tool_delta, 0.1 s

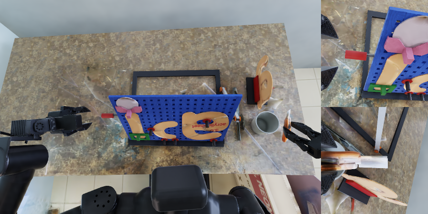R 487 888 154, -37 64 67, 88 2 48, 38. L -377 746 184, 25 91 33, 7 32 -94, 45. Camera 1127, -9 95 28, 100 9 0

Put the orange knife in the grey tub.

R530497538501500499462 L500500500500500500501
